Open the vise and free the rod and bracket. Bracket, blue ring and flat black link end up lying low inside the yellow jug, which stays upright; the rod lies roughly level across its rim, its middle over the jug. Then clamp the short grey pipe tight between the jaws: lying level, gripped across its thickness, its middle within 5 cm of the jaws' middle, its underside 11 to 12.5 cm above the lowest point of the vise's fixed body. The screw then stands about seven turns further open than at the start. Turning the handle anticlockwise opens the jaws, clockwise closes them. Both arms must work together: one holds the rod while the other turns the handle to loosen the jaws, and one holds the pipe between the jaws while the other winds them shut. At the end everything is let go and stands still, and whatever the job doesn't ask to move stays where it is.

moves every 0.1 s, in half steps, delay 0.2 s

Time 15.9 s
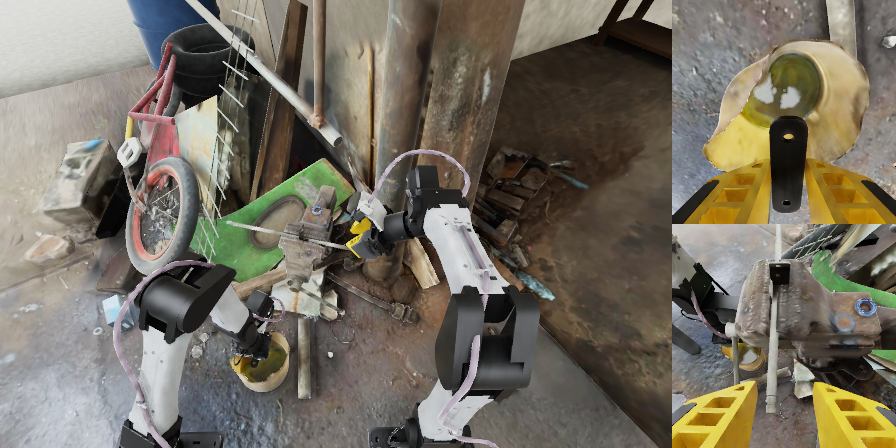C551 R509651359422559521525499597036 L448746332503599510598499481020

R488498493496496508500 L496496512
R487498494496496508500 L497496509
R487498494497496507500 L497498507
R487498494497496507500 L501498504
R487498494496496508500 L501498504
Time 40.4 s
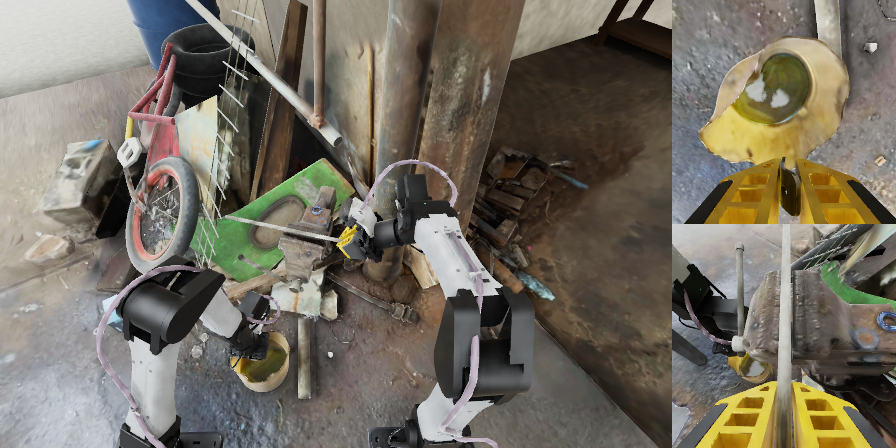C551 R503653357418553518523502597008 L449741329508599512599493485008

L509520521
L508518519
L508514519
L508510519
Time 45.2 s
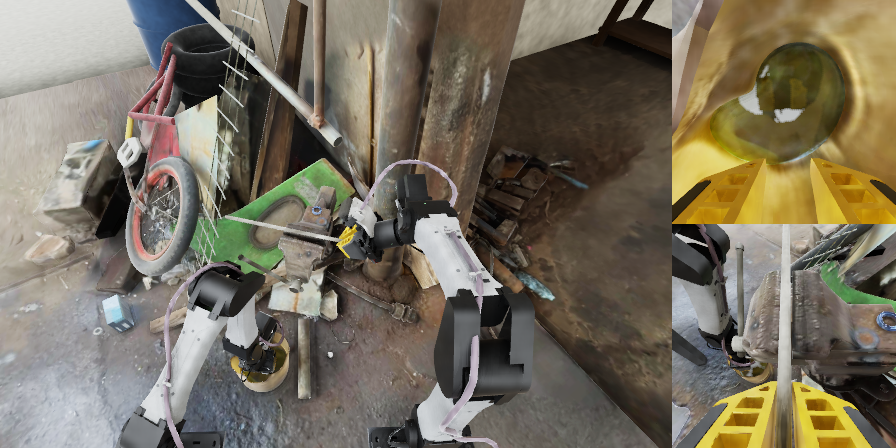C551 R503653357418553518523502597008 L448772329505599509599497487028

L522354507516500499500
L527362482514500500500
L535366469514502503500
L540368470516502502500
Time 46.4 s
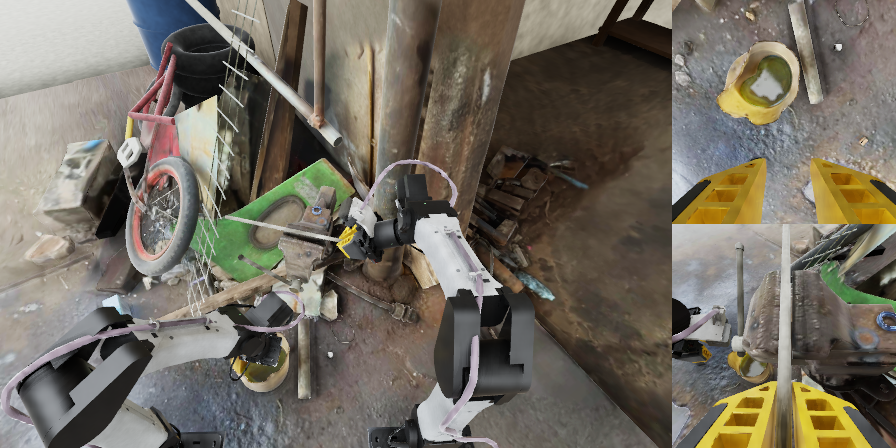C551 R503653357418553518523502597008 L461708320502597523598503479029

L543354536526502492500
L539356544525504491500
L538354549525504491500
L537358555525506491500
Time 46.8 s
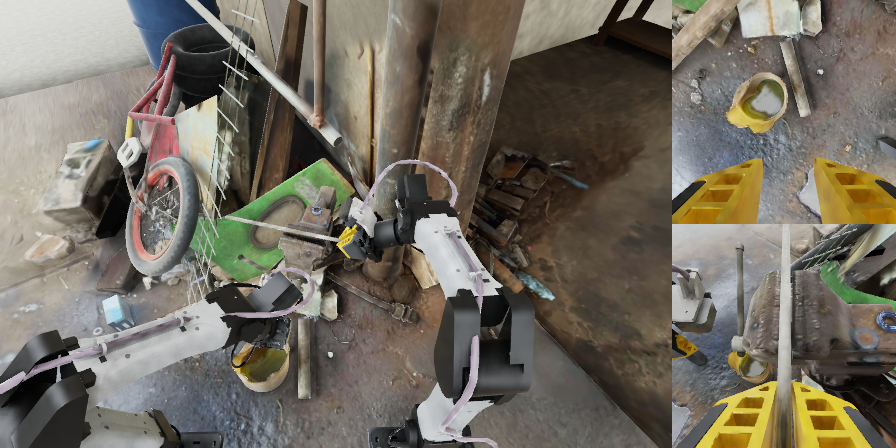C551 R503653357418553518523502597008 L467687324505595532597503478032

L533360560525508491500
L530370566523510494505
L526382574519510497505
L525396584518510498500
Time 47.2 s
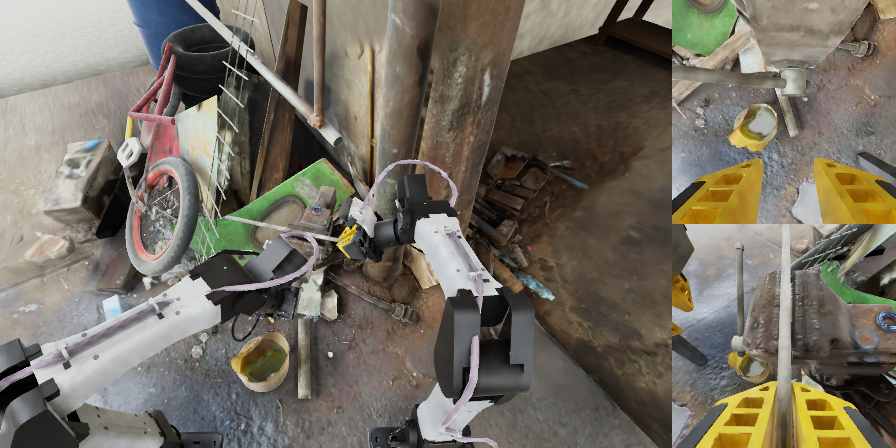C551 R503653357418553518523502597008 L474664333512590542597499475034

L527400590516510499500
L526424586513510498500
L527444580511512498500
L525458573507512500500
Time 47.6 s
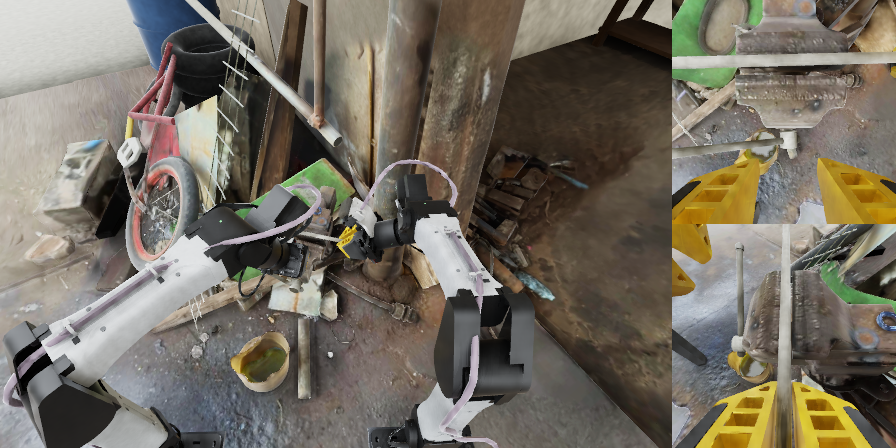C551 R503653357418553518523502597008 L479647348515585550596499473037

L517472547504510499500
L518482548506510498505
L520488559506508498505
L524490575506508498500
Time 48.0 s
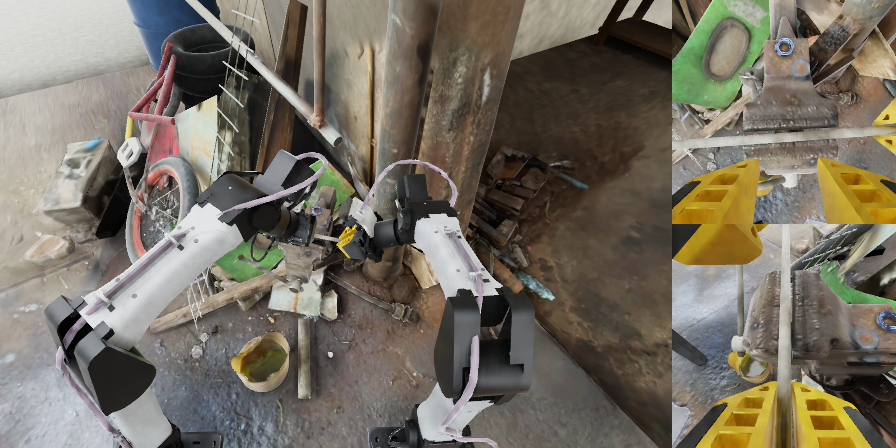C551 R503653357418553518523502597008 L482641359516584552596500471037

L518496553503508501500
L518506548502508499500
L522508555502508499500
L525514573503506498500
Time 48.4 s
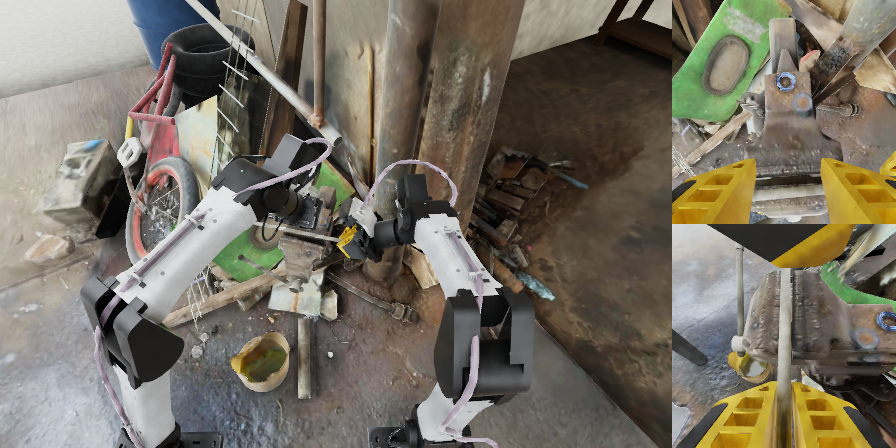C551 R503653357418553518523502597008 L485642371517583554595500469042

L516516549
L514524539500506500500
L516518535502506499500
L518516541503506498500
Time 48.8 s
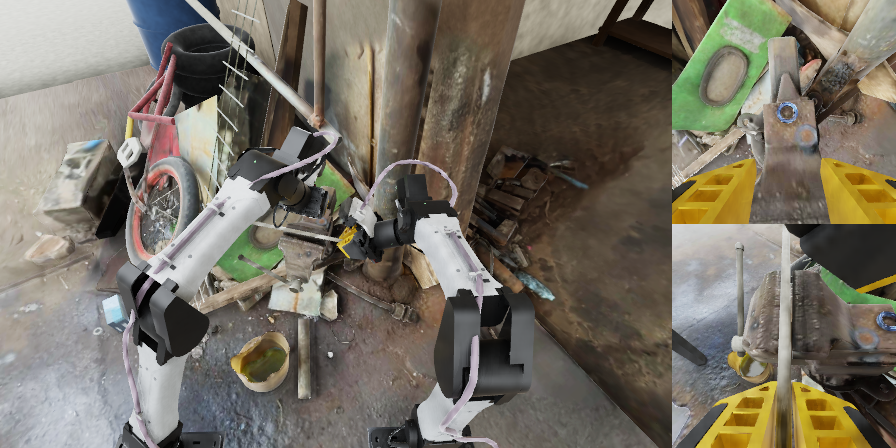C551 R503653357418553518523502597008 L488646381518582554595500468042

L514520539
L512518533
L511504519
L509500513
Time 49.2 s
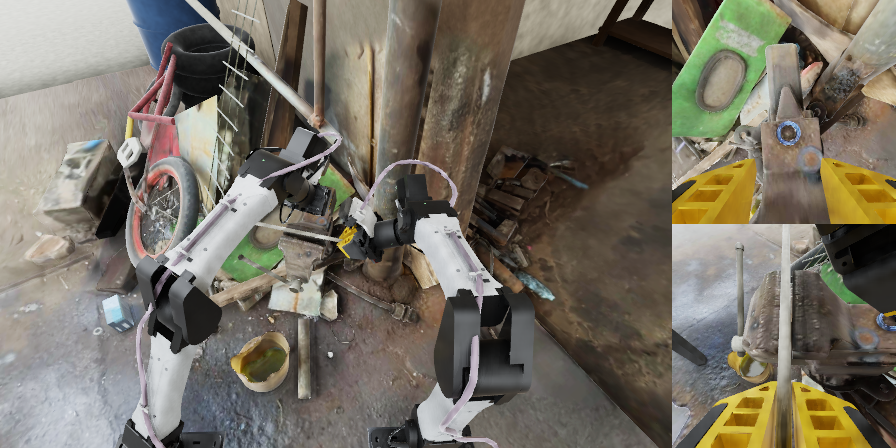C551 R503653357418553518523502597008 L489650386518582554594500467042

L508502509
L507508507
L504518502
L502526499
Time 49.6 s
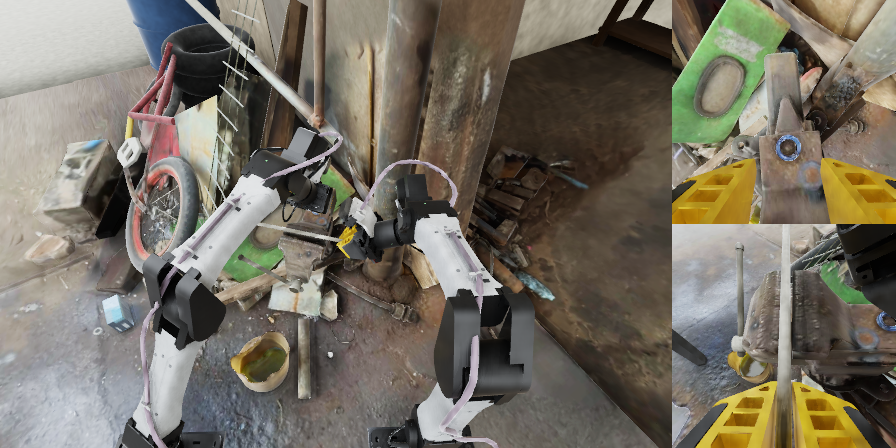C551 R503653357418553518523502597008 L490651389519581555594500466042

L502524499
L499522498
L499516496
L499508496
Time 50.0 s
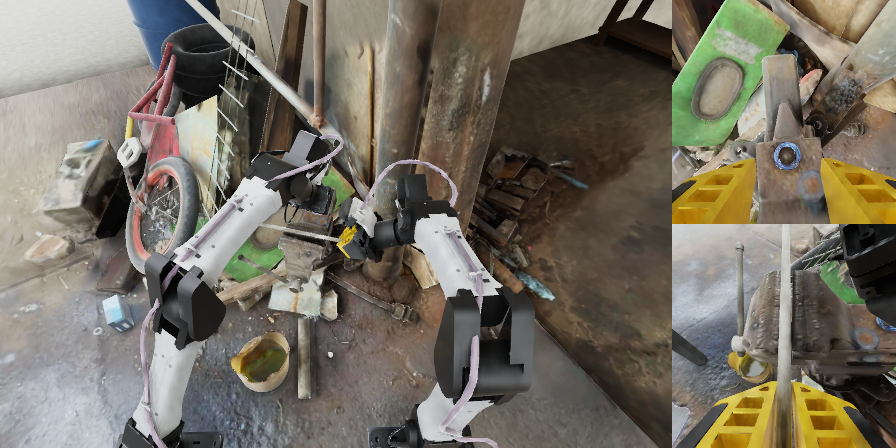C551 R503653357418553518523502597008 L491653390520581555594500466042

L499504496
L499504496
L499504496
L499504496
L499504496
L499502496
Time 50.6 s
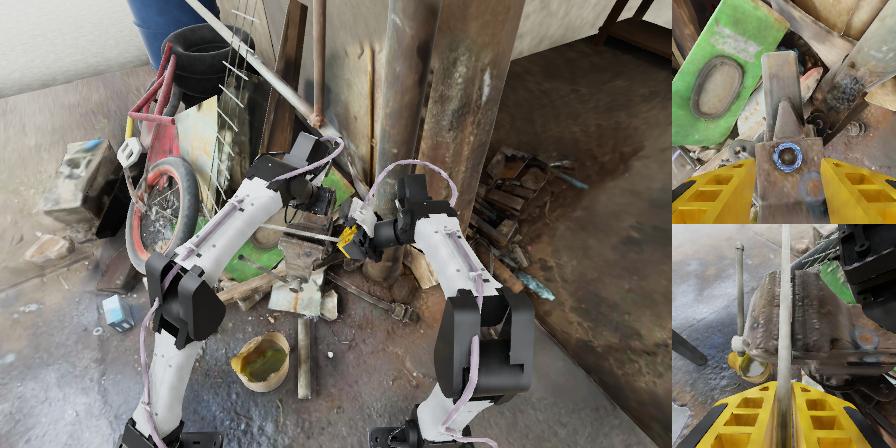C551 R503653357418553518523502597008 L491655391520581555594500466042

hold
L501494497
L500490500
L500490500
